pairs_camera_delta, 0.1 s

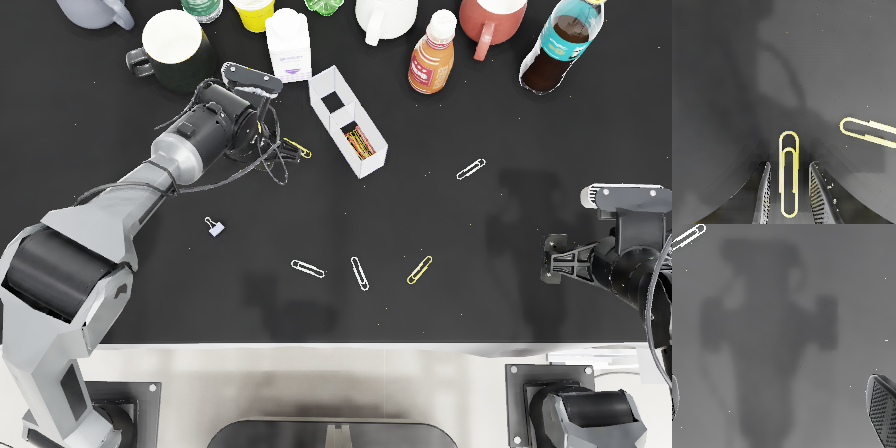R 302 27 757, 1 -18 98, 100 0 -1, 98. L -114 -108 931, 6 5 100, 96 28 -7, 19. Camera 893, 0 -24 -97

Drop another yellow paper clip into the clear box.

R: position x=+0 y=+0 z=+0 grip=+1 | L: position x=+0 y=+1 z=+9 rotation rx=+0.5 ry=+0.0 rz=+0.0 grip=-5
